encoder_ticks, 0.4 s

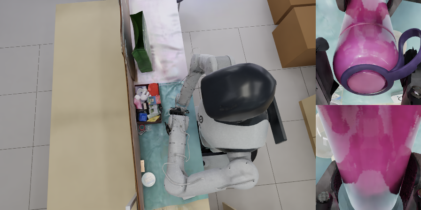R joints -77 -52 17 -69 -75 -7 -47, 214 -27 61, 39 92 -9, 92 -39 0, 65. L joints 15 -82 14 -105 29 -1 -79, 213 -26 172, 1 0 -100, -98 22 -1, 67. Camera 342 167 1489, -3 -27 -96, -99 10 0
1168,1454,2238,1268,1198,1974,1508,65,2215,1119,2213,853,2373,2036,1154,67

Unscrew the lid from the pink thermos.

1168,1454,2238,1268,1198,1974,1508,24,2207,1119,2218,854,2318,2242,1168,25
